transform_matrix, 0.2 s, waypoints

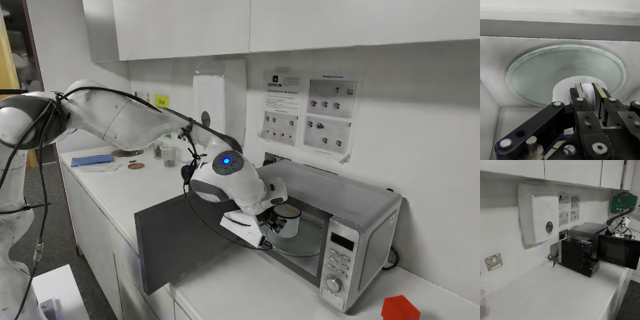R 647 -337 126, 62 7 -78, -9 100 2, 14. Camera 97 -785 576, 63 71 -31, 75 -66 2
matrix: -0.781 -0.094 0.617 0.647 -0.061 0.995 0.074 -0.337 -0.621 0.021 -0.783 0.126; gripper: 0.014

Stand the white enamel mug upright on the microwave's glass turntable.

matrix: -0.785 -0.070 0.616 0.655 -0.055 0.998 0.042 -0.351 -0.617 -0.001 -0.787 0.115; gripper: 0.000
